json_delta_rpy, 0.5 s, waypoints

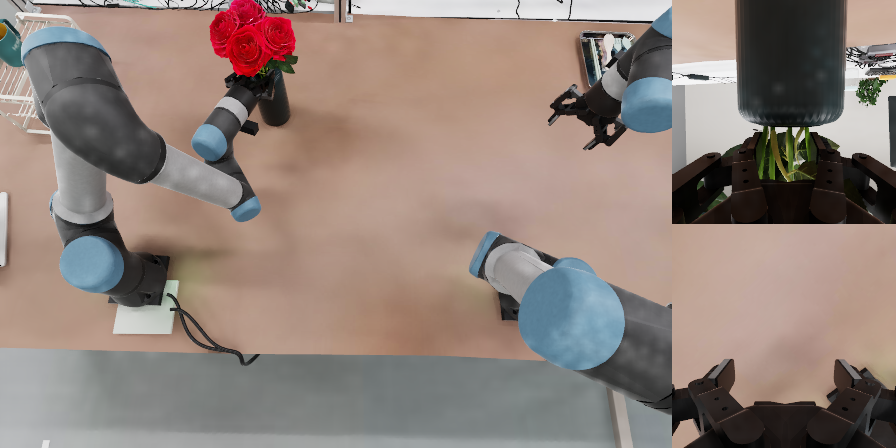R 327 -527 306, -3 1 -100, -66 -75 1, 85. L 546 213 220, 93 -30 -20, 31 95 0, 39. Camera -145 -18 1018, 31 1 -95, 4 -100 0

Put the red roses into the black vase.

{"left": {"position": {"x": 0.9, "y": 3.2, "z": -3.9}, "rotation": {"roll": -0.1, "pitch": 0.0, "yaw": 0.2}, "grip": 0.00}}
